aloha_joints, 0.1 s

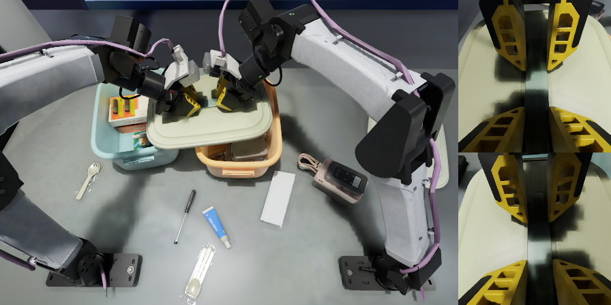R joints 35 134 132 -64 -39 -53, 377 49 190, -10 70 -71, 99 12 -2, 25. L joints -16 103 82 -42 46 54, 369 113 187, 11 -77 -62, -99 -15 1, 24. Camera -8 23 608, 49 1 -87, 1 -100 0
[-0.277, 1.805, 1.432, -0.730, 0.794, 0.943, 0.25, 0.606, 2.334, 2.305, -1.123, -0.682, -0.927, 0.26]

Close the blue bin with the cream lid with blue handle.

[-0.277, 1.805, 1.434, -0.735, 0.793, 0.944, 0.00, 0.604, 2.329, 2.303, -1.109, -0.700, -0.934, 0.00]
